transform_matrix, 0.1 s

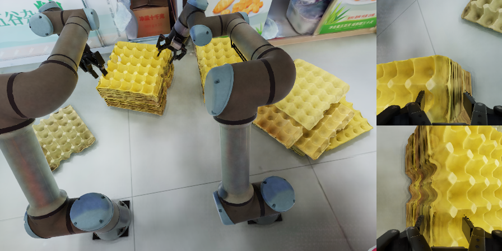R 675 45 201, 1 52 -86, 25 83 50, 62. L 609 348 189, -39 -39 -83, 23 83 -50, 62. Camera -143 -6 962, 50 -3 -87, -9 -100 -1
right matrix: -0.967 0.253 0.013 0.675 0.223 0.826 0.518 0.045 0.121 0.504 -0.855 0.201; gripper: 0.062
left matrix: -0.890 0.234 -0.390 0.609 0.392 0.831 -0.395 0.348 0.232 -0.504 -0.832 0.189; gripper: 0.062

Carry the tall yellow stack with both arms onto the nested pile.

right matrix: -0.967 0.255 0.012 0.675 0.224 0.826 0.517 0.042 0.122 0.503 -0.856 0.204
left matrix: -0.891 0.236 -0.388 0.611 0.391 0.832 -0.394 0.350 0.230 -0.503 -0.833 0.193
